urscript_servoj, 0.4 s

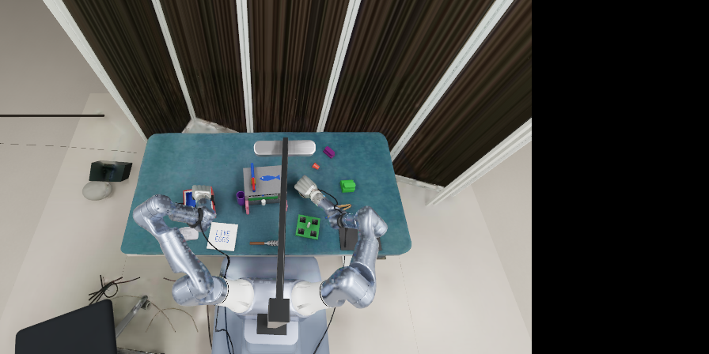R joints 59 -90 5 -63 -68 36 -36, 515 -167 34, 0 0 -100, 70 72 0, 65, tips -26 86 120, -39 140 135, -34 78 77, -48 82 64, -65 81 58. L joints -73 -56 -8 -115 -30 59 66, 395 305 129, -26 -5 -97, 95 18 -26, 104, tips -3 66 139, 8 162 145, 13 81 72, 32 79 72, 49 80 66. Camera -114 24 1347, 48 1 -88, 2 -100 0
servoj([1.0305, -1.5653, 0.0921, -1.0964, -1.1801, 0.6321, -0.6234]) # right
rq_move(98) # right
set_thumb([-0.026, 0.086, 0.120]) # right
set_index([-0.039, 0.140, 0.135]) # right
set_middle([-0.034, 0.078, 0.077]) # right
set_ring([-0.048, 0.082, 0.064]) # right
set_little([-0.065, 0.081, 0.058]) # right
servoj([-1.2748, -0.9704, -0.1359, -2.0062, -0.5251, 1.0214, 1.1493]) # left
rq_move(0) # left
set_thumb([-0.003, 0.066, 0.139]) # left
set_index([0.008, 0.162, 0.145]) # left
set_middle([0.013, 0.081, 0.072]) # left
set_ring([0.032, 0.079, 0.072]) # left
set_little([0.049, 0.080, 0.066]) # left

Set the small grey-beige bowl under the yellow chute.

servoj([1.0007, -1.3399, 0.0545, -1.4747, -1.3054, 0.7104, -0.6729]) # right
rq_move(205) # right
